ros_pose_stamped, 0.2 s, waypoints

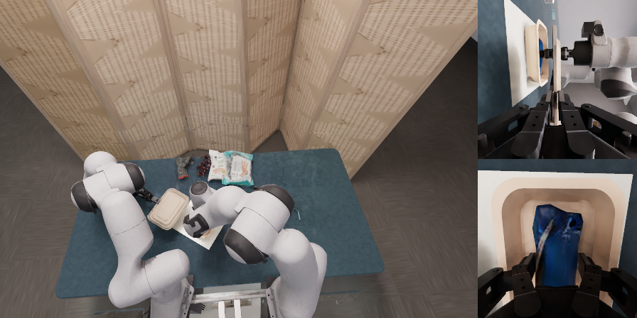R 322 130 30, 0 0 -100, -44 -90 -1, 51. L 374 375 115, -38 -91 -14, -6 -12 99, 7. Camera -128 -32 1223, 57 1 -82, 2 -100 1
right_pose: {position: {x: 0.3220, y: 0.1295, z: 0.0299}, orientation: {x: -0.974, y: 0.228, z: -0.001, w: 0.003}}
right_gripper: {position: 0.0513}
left_pose: {position: {x: 0.3738, y: 0.3747, z: 0.1150}, orientation: {x: 0.739, y: -0.151, z: -0.128, w: 0.644}}
left_gripper: {position: 0.0066}

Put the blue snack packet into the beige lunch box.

right_pose: {position: {x: 0.3208, y: 0.1291, z: 0.0307}, orientation: {x: -0.974, y: 0.227, z: 0.001, w: 0.001}}
right_gripper: {position: 0.0167}
left_pose: {position: {x: 0.3738, y: 0.3748, z: 0.1150}, orientation: {x: 0.739, y: -0.151, z: -0.128, w: 0.644}}
left_gripper: {position: 0.0000}
